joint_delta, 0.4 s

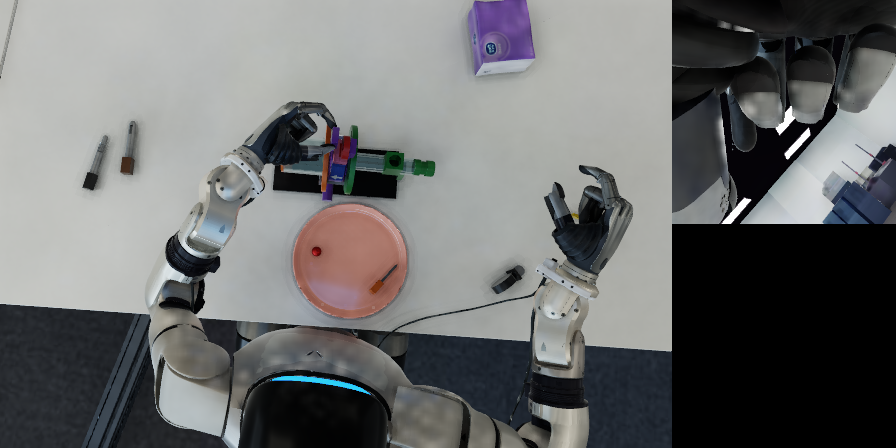R joints 22 -62 -16 -21 24 5 -27, 302 -279 269, 80 57 -20, -57 63 -53, 28, tips -12 -77 125, -13 -117 124, -1 -82 78, 13 -84 74, 29 -88 66. L joints -25 29 -13 -26 -8 52 -23, 333 22 208, 5 -100 -8, 100 5 -1, 20, tips 21 74 132, 19 107 131, 20 80 83, 32 82 74, 44 86 63. Camera 132 -11 899, 12 2 -99, 13 -99 0

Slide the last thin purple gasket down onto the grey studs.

R500500500500500500500503t500499500i500501500r500500500 L539493482539518422512480t500500500m500500500
